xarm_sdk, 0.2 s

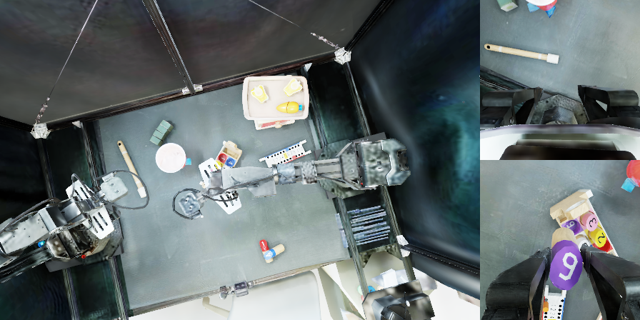R 46 -16 211, -5 24 -97, 96 29 2, 24. L 74 279 253, 4 -9 -100, -92 -39 0, 45. Camera 41 -83 1002, 9 -3 -100, -25 -97 0
right.set_servo_cartesian([46.3, -15.9, 211.1, 178.6, -13.9, 107.1])
right.set_gripper_position(343)
left.set_servo_cartesian([73.9, 279.0, 252.5, -179.9, -5.7, -67.1])
left.set_gripper_position(640)

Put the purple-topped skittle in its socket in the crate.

right.set_servo_cartesian([76.2, -22.1, 166.9, 178.7, -16.1, 94.4])
right.set_gripper_position(0)
left.set_servo_cartesian([73.8, 279.2, 252.4, -180.0, -5.7, -67.2])
left.set_gripper_position(646)
